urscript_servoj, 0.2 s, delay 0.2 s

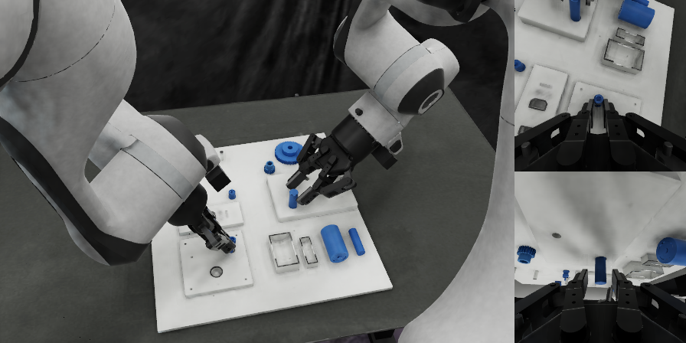R joints 1 26 -11 -129 55 113 -21, 448 -181 58, -18 74 -65, -97 -24 0, 32. L joints -30 15 -3 -145 -73 156 63, 370 -27 47, -5 -46 -89, -95 -25 18, 11. Camera -107 9 720, 67 -13 -73, -19 -98 0
servoj([0.0177, 0.4558, -0.1923, -2.2431, 0.9660, 1.9787, -0.3640]) # right
rq_move(159) # right
servoj([-0.5211, 0.2579, -0.0608, -2.5233, -1.2679, 2.7191, 1.0972]) # left
rq_move(221) # left

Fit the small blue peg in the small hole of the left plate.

servoj([0.0172, 0.4455, -0.1920, -2.2500, 0.9658, 1.9764, -0.3620]) # right
rq_move(158) # right
servoj([-0.5205, 0.2671, -0.0606, -2.5169, -1.2668, 2.7194, 1.0973]) # left
rq_move(255) # left
